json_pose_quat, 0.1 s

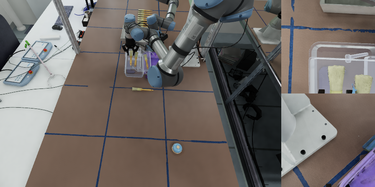R 215 41 58, -33 28 -90, 64 77 0, 22. L 474 123 116, 0 0 -100, -100 -2 0, 38. Camera 380 1118 1009, 0 -56 -83, -100 -3 2
{"right": {"position": [0.215, 0.041, 0.058], "rotation": [0.208, -0.331, -0.917, -0.075], "gripper": 0.022}, "left": {"position": [0.474, 0.123, 0.116], "rotation": [0.000, -0.716, 0.698, -0.001], "gripper": 0.038}}

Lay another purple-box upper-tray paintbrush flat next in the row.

{"right": {"rotation": [0.208, -0.331, -0.917, -0.076], "gripper": 0.000}, "left": {"position": [0.473, 0.124, 0.113], "rotation": [0.001, -0.716, 0.698, 0.000], "gripper": 0.000}}
